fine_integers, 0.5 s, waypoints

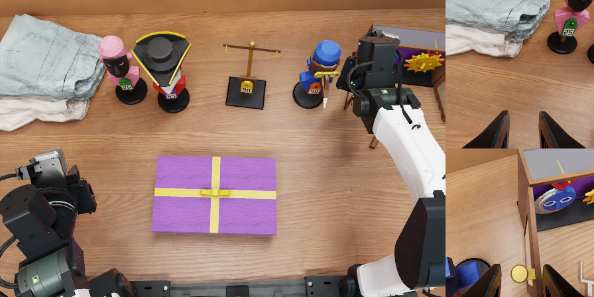R 461 -287 177, 68 -28 -68, -38 -93 0, 29. L 234 321 205, 81 15 -57, 19 -98 1, 22. Camera 34 33 899, 33 -1 -94, -2 -100 0
46089,-28725,17657,26916,-5302,11823,2943,23406,32075,20492,-27003,-2645,-14133,2183

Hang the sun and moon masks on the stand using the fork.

41066,-29600,19657,26929,-5289,12134,4768,23418,32038,20490,-26977,-2711,-14053,2180
